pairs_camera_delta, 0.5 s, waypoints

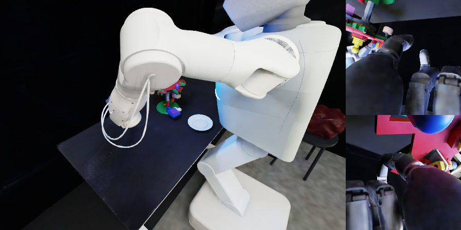R -94 -239 1046, -18 90 39, 80 36 -47, 0, tips -39 -91 193, -39 -95 193, -26 -75 100, -5 -78 93, 13 -85 83. L -216 -55 785, 9 21 97, -87 -46 18, 22, tips -42 80 195, -42 109 195, -25 77 99, -4 79 94, 15 84 84. Camera 622, 0 -79 -62

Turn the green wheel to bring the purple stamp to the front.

R: position x=-7 y=+3 z=-4 rotation rx=-0.1 ry=+0.0 rz=-0.1 thumb thumb_x=+0 thumb_y=+0 thumb_z=+0 index index_x=+0 index_y=+0 index_z=+0 middle middle_x=+0 middle_y=+0 middle_z=+0 little little_x=+0 little_y=+0 little_z=+0 | L: position x=+0 y=+0 z=+0 rotation rx=+0.0 ry=+0.0 rz=-0.1 grip=+2 index index_x=+0 index_y=-1 index_z=+0 little little_x=+0 little_y=+0 little_z=+0
